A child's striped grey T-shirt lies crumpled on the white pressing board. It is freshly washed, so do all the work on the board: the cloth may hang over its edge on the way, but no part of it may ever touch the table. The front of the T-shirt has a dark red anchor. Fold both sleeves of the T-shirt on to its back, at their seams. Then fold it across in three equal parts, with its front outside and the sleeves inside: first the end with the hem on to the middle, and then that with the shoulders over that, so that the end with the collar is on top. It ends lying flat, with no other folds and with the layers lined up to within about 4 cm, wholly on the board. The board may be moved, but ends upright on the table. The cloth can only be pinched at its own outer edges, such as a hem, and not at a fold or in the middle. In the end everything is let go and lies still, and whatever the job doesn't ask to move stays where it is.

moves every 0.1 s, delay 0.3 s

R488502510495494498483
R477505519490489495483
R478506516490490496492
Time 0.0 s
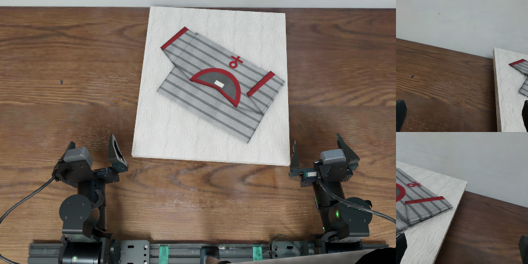C571 R565676305490504599597480511092 L441680314487514598597481515092

R474494517493487495483
R469482522495485495483
R474482519497487496492
R471485520496486496483
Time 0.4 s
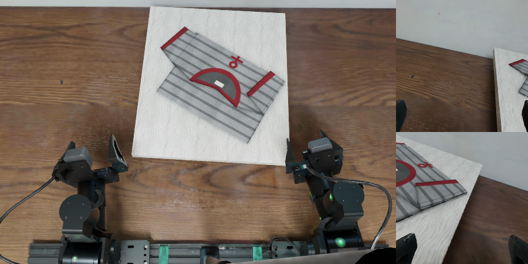C571 R560683309483519597595479521071 L441680314487514598597481515092

R468486523494484495483
R472481521498486497492
R471485522497485497491
R466488523494483496491
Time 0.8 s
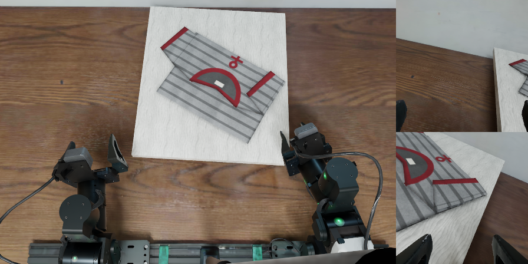C571 R553684315472531591591478535046 L441680314487514598597481515092

R471483521497486497500
R469487521496485497500
R466487524494483497500
R471486522496486498500
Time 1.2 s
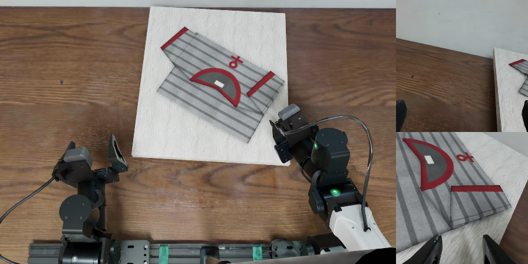C571 R546685322463544582584479550034 L441680314487514598597481515092

R469486523496485498500
R465488524494483497500
R470488522497485498500
R468487523497484498500
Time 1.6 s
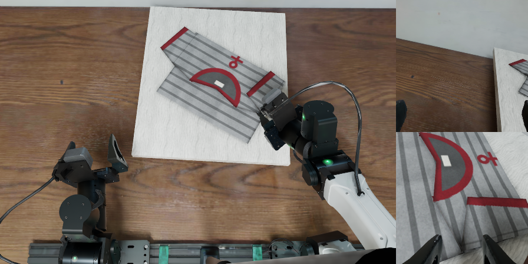C571 R539687328455555570576483562034 L441680314487514598597481515092

R465490524493483497500
R469488522497485499500
R468489524497485499500
R465491524493483498500
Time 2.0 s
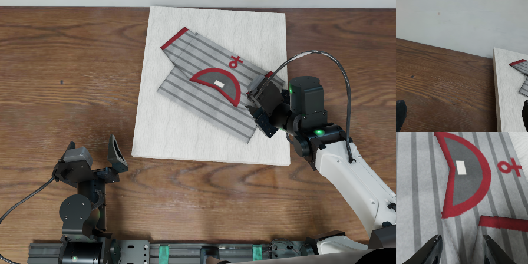C571 R531688334450566556566488574034 L441680314487514598597481515092

R469490523496485499500
R470490522498485500500
R471490519496486500500
R468491522496486500500
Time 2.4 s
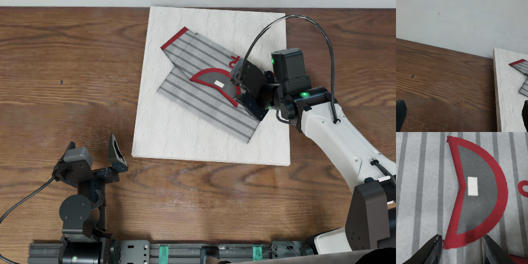C571 R524689340446574540555495583034 L441680314487514598597481515092

R475492516499489501500
R478492514500490501500
R480492512499491501500
R479493513499491502500
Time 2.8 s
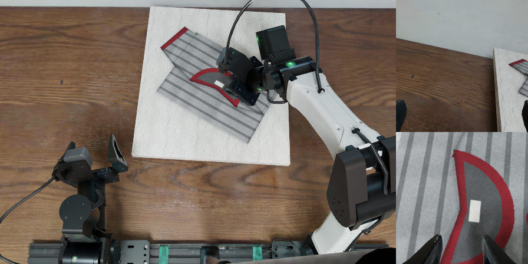C571 R518690346445579527546501589034 L441680314487514598597481515092

R480495511499492502500
R481494510499493502500
R482493509500493502500
R482494509500493502500
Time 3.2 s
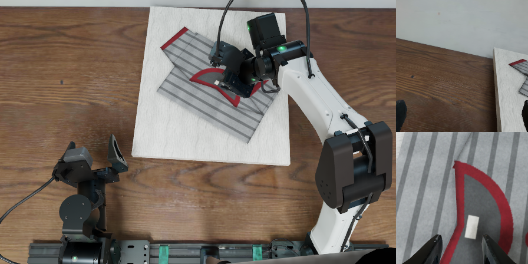C571 R514690349445581520540504592034 L441680314487514598597481515092

R483495509499493502500
R485496507500495503500
R487495505501496503500
R488494503501497503500
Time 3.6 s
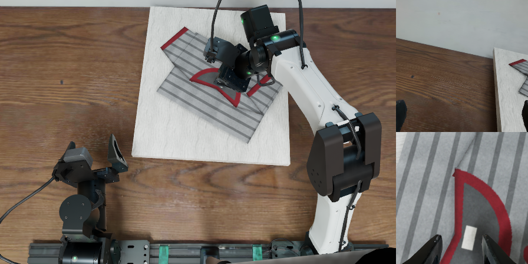C571 R512690351446583515536507593034 L441680314487514598597481515092

R489494503501497503500
R489495503501497503500
R490496503501497503500
R492497501501498503500
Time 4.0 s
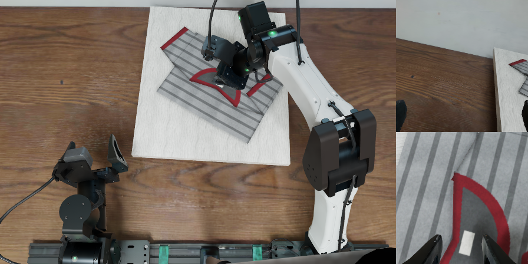C571 R511690352446583513534507594034 L441680314487514598597481515092

R495498500
R497498501
R498499502
R499499502
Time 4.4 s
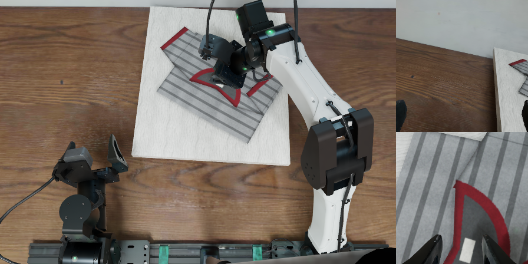C571 R509689352444582513532507594034 L441680314487514598597481515092

R499499502
hold
hold
R499503501
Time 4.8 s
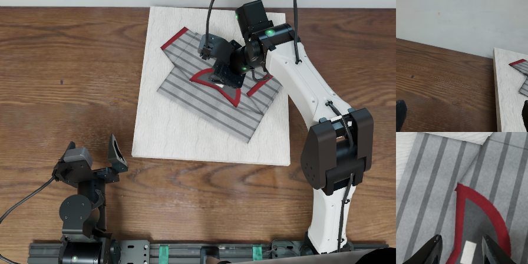C571 R508689352443581513532507595034 L441680314487514598597481515092

R498506500
R497508499
R497512496
R498515495497500499500
R499517494496501498500
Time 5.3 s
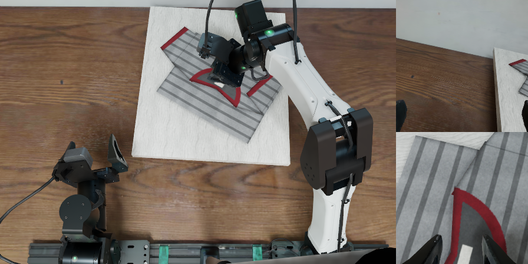C571 R508688353442580514531505595034 L441680314487514598597481515092

R499520493495501498500
R499521492495502498500
R500521492495502498500
R501522491495502497500
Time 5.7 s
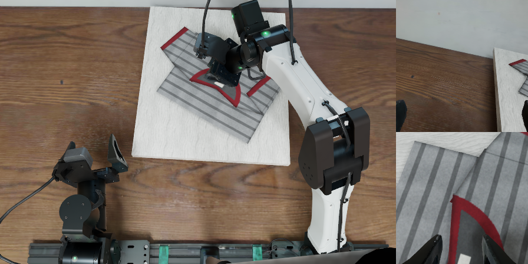C571 R506689354441580515530504595034 L441680314487514598597481515092

R502520492495502497500
R503521492495502497500
R505522493495502497500
R506522493495502497500
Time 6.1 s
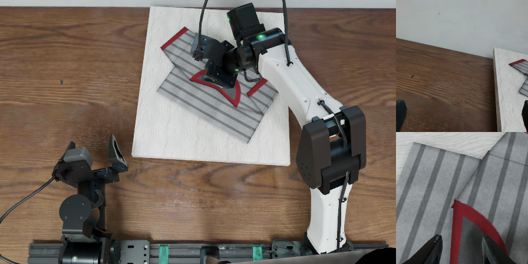C571 R504691354441579515530504595034 L441680314487514598597481515092

R506522493495502497500
R507522493496502497500
R506520492496502497500
R507520492495502497500
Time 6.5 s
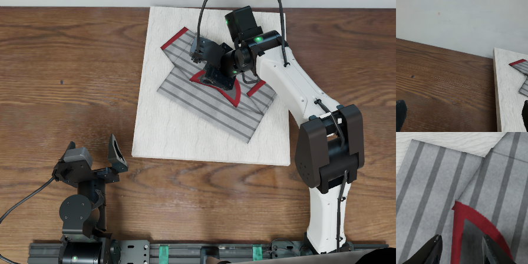C571 R503694354441579515530504595034 L441680314487514598597481515092

R506520493496502497500
R506521493496502497500
R507523492495502497500
R506523492495502497500
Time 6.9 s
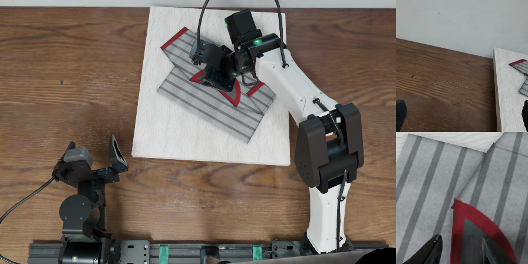C571 R503696354441579515530504595034 L441680314487514598597481515092

R506522492495502497500
R507522492495502497500
R507522492496502497500
R507521490495502497500
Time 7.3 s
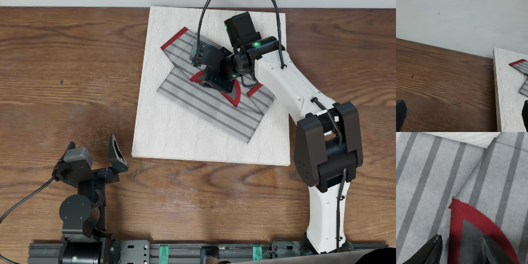C571 R503698354441579515530504595034 L441680314487514598597481515092

R508521489494502496500
R500500500500500500500
hold
hold
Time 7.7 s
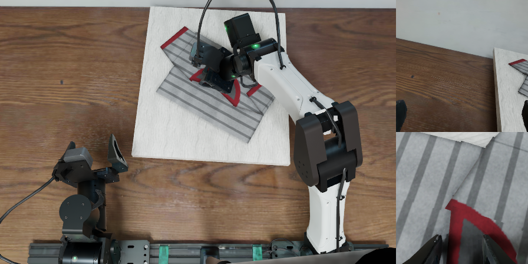C571 R503699355440578516530503596034 L441680314487514598597481515092

hold
hold
hold
hold
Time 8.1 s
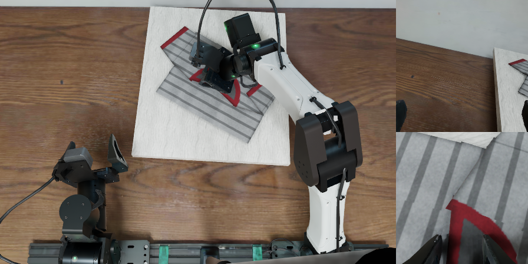C571 R502699355440578516529503596034 L441680314487514598597481515092

R502502498499500499492
R504503496497501498492
R505504495496501497488
R506505493496502497491
R507507493495502496488
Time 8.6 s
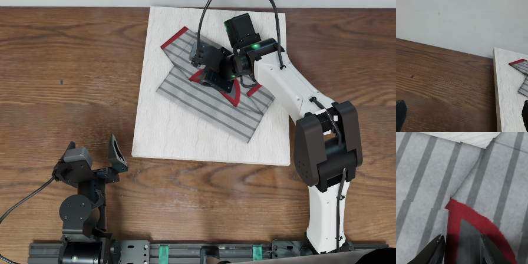C571 R502699355440578516529503596030 L441680314487514598597481515092

R509508492495502496492
R508507493496502496492
R507507495496502497495
R507507496497502497495
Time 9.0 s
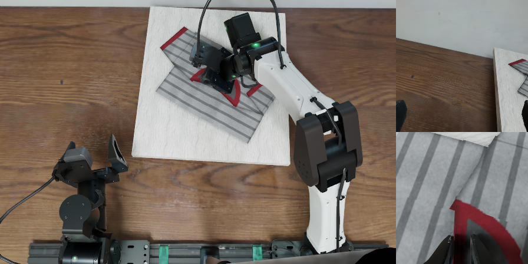C571 R503699354440579515529504595015 L441680314487514598597481515092

R507506496497502497500
R507506496497502497490
R507506496497502497490
R506506497498502497490
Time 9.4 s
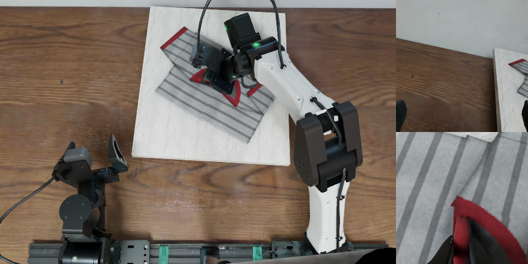C571 R503699353441580514530506595012 L441680314487514598597481515092

R505505499499502497490
R505505499499502498490
R504504498
R504504498
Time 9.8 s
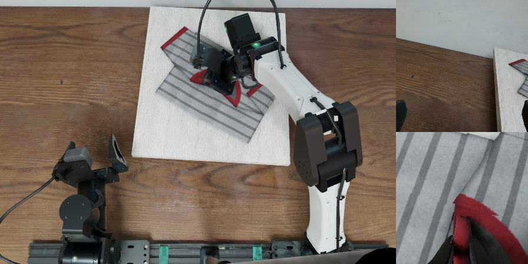C571 R503699353441580513530507595012 L441680314487514598597481515092

R504504498
R504495498497501501490
R503487498495501503490
R501478500495501506490
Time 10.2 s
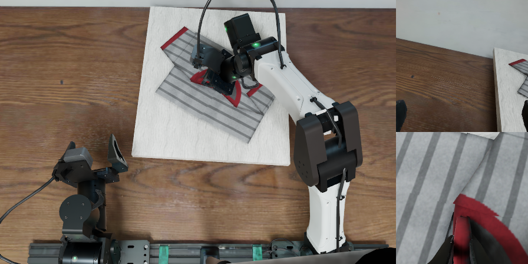C571 R503699353442580513530507595012 L441680314487514598597481515092

R500470505496502509490
R497471510499501510490
R493474512502500510490
R491479510503499509490
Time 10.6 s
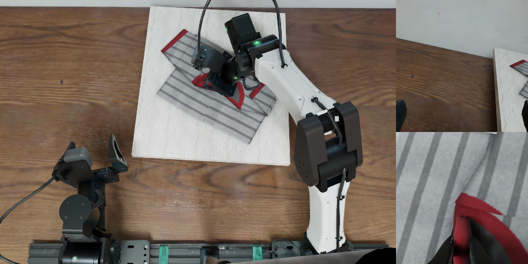C571 R505699350443582508532513594012 L441680314487514598597481515092

R491482509503498508490
R492482509503498508490
R492482509503498508490
R493485507503498507490
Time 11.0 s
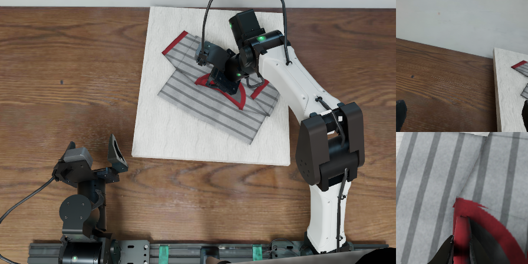C571 R506696350442581507534516593012 L441680314487514598597481515092

R495491504502498505490
R496495502501499503490
R498497502
R499499502
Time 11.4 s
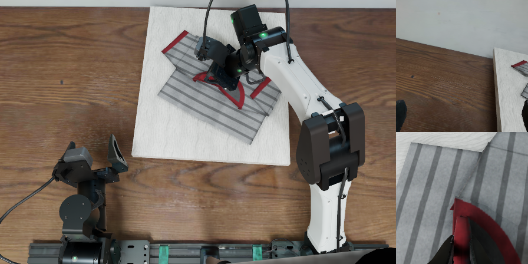C571 R505693352438578508533516593012 L441680314487514598597481515092

hold
hold
hold
hold
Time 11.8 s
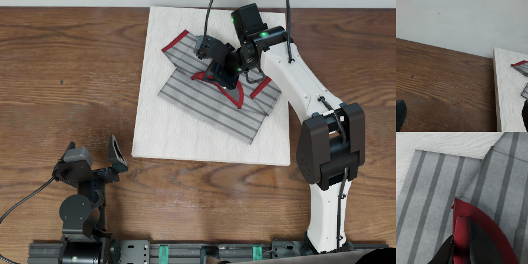C571 R504692352436577508532517593012 L441680314487514598597481515092

R504485508497501505490
R506469515493503511490
R507453517493505514490
R504443513495507515490
R497436503496509513490
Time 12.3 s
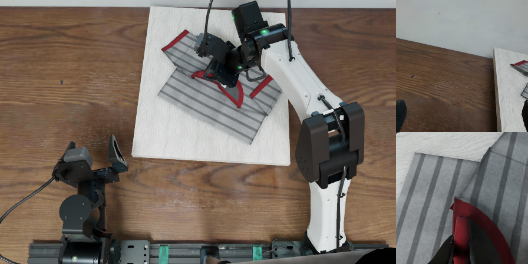C571 R505689354435576507532519593012 L441680314487514598597481515092

R493433496496511511490
R490432486493513510490
R489425480492516509490
R487419472492518511490
